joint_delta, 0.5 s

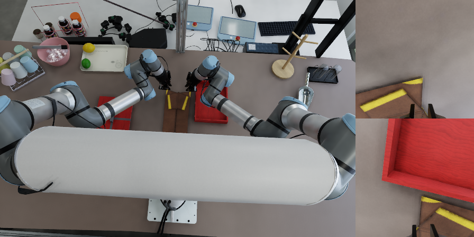R joints 45 -36 50 -48 129 144, 647 -54 70, -1 35 -94, -97 -22 -7, 26. L joints -47 -149 -42 -136 -133 -140, 650 63 68, -4 -35 -94, 96 -29 7, 24. Camera -140 -2 1443, 39 0 -92, 4 -100 2

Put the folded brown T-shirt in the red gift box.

R484523414573481528497 L511451632417504515498
